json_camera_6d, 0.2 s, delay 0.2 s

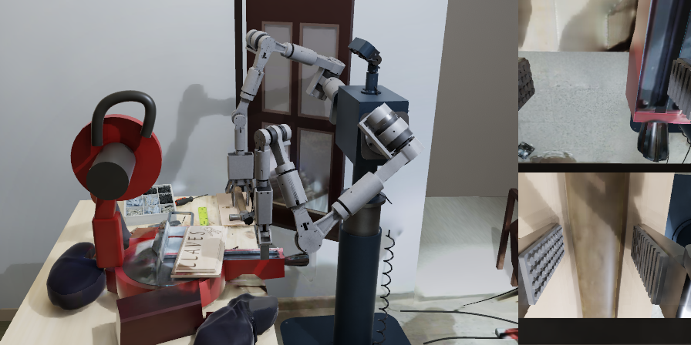R -71 115 2034, 0 94 35, 99 -4 13, 46. L 10 217 1451, 1 94 34, -11 -34 93, 81. Camera 838, 0 -94 -34
{"right": {"position": [-0.071, 0.115, 2.034], "rotation": [-0.136, -0.347, 0.928, 0.991, -0.043, 0.129], "gripper": 0.046}, "left": {"position": [0.010, 0.217, 1.451], "rotation": [-0.994, 0.042, -0.098, -0.107, -0.342, 0.933], "gripper": 0.081}}

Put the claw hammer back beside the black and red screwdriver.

{"right": {"position": [-0.072, 0.115, 2.034], "rotation": [-0.136, -0.346, 0.928, 0.991, -0.043, 0.129], "gripper": 0.053}, "left": {"position": [0.010, 0.217, 1.451], "rotation": [-0.994, 0.043, -0.097, -0.106, -0.342, 0.934], "gripper": 0.081}}
